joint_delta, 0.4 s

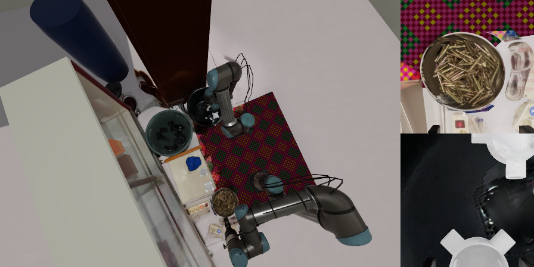R joints 10 -47 137 -180 -89 -32, 200 -611 27, 1 1 -100, 74 67 1, 81. L joints 95 -97 114 -104 -94 6, 401 398 416, -4 -6 -100, 1 100 -6, 76. Camera 450 -31 1459, -6 -21 -98, -95 30 -1

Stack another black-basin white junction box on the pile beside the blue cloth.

R501502500494500501432 L502499500501501502501
